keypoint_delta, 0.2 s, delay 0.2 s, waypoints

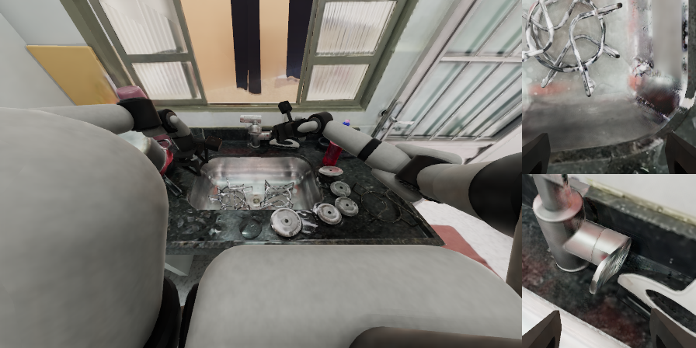R 81 349 604, -43 55 72, 86 0 51, 53. L -212 365 385, 19 98 -2, -10 0 -100, 67. Base. Camera 488, 1 72 69, 100 -1 0

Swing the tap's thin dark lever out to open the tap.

R499500500497500497505500502 L500499501498499494500501503 B500500500
